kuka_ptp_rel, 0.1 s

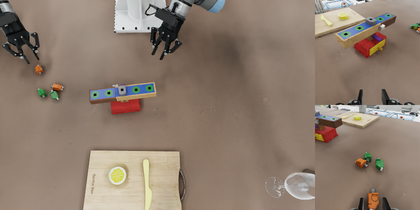R joints 1 -113 98 -2 49 50, 306 -457 55, 66 36 -66, 48 -88 0, 38. L joints -6 -110 -103 -133 -62 -41, 317 64 88, 54 -42 -73, -61 -79 0, 38. Camera 848 10 803, -39 5 -92, 5 100 4

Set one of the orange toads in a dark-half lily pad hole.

R: PTP_REL {A1 0.09, A2 0.31, A3 -0.40, A4 0.09, A5 0.10, A6 -0.01}
R: GRIP(37.6)
L: GRIP(37.3)
